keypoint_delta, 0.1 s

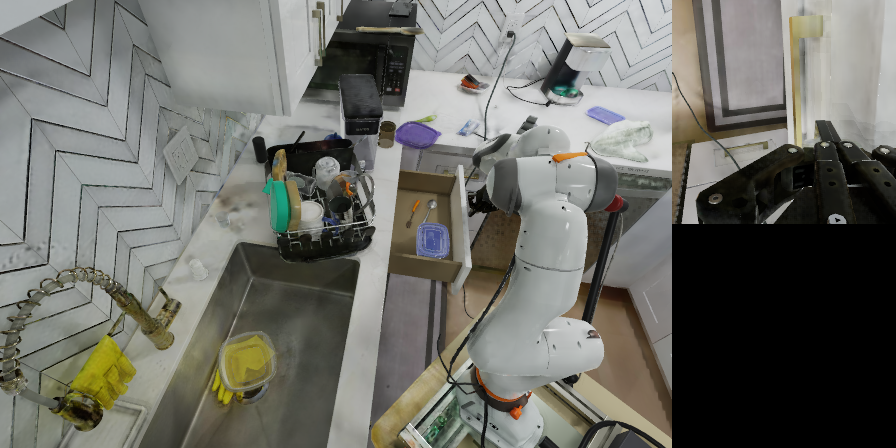R 511 956 879, -29 95 5, -92 -30 24, 0. Camera 872, 0 76 65, 100 0 0

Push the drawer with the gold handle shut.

R475505513478494512488494510
